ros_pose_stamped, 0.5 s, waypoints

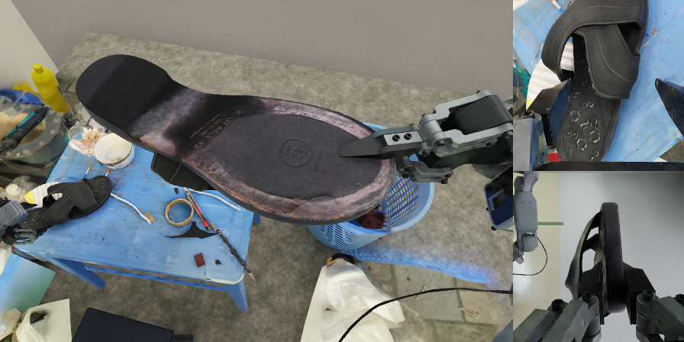R 254 -15 651, -34 94 7, -3 -9 100, 15. L 343 639 82, 59 -12 -79, -60 -73 -33, 71. Camera 105 36 866, 50 8 -86, 15 -99 0
right_pose: {position: {x: 0.2541, y: -0.0148, z: 0.6507}, orientation: {x: 0.136, y: -0.667, z: -0.724, w: 0.107}}
right_gripper: {position: 0.0152}
left_pose: {position: {x: 0.3430, y: 0.6392, z: 0.0825}, orientation: {x: -0.875, y: 0.363, z: -0.315, w: 0.060}}
left_gripper: {position: 0.0707}

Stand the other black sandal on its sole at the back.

right_pose: {position: {x: 0.2541, y: -0.0148, z: 0.6505}, orientation: {x: 0.137, y: -0.667, z: -0.725, w: 0.107}}
right_gripper: {position: 0.0000}
left_pose: {position: {x: 0.3701, y: 0.6308, z: 0.0406}, orientation: {x: -0.874, y: 0.372, z: -0.308, w: 0.057}}
left_gripper: {position: 0.0709}
